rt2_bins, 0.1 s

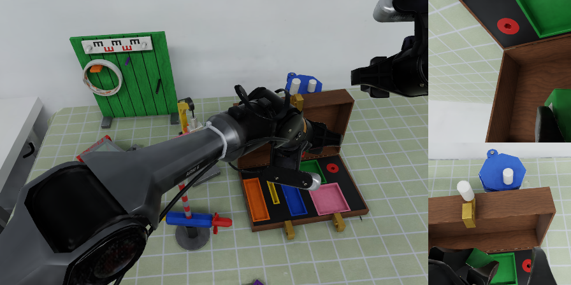R 394 -208 285, 69 8 -72, 6 -100 -5, 38. L 415 -126 133, 48 -42 -77, 45 87 -20, 34. Camera 18 34 588, 66 3 -75, -1 -100 -5

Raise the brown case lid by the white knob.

0 128 128 128 128 128 128 157 129 123 122 134 124 120 255
